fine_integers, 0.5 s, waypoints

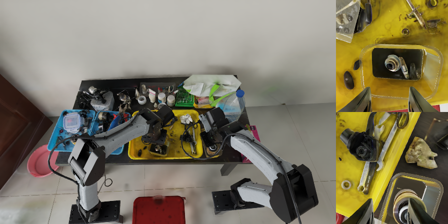R 256 -208 116, 36 16 -92, 36 -93 -2, 35. L 271 29 98, 13 0 -99, -27 -96 -3, 38. Camera -113 -20 925, 55 -2 -84, -8 -100 -3
25648,-20764,11646,-29417,-5359,-5959,3525,27091,2905,9823,-30907,4247,-1950,3818

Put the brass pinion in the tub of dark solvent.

30832,-13089,11935,-30912,2589,-5296,2812,27149,9306,13188,-31114,4250,-2398,3806
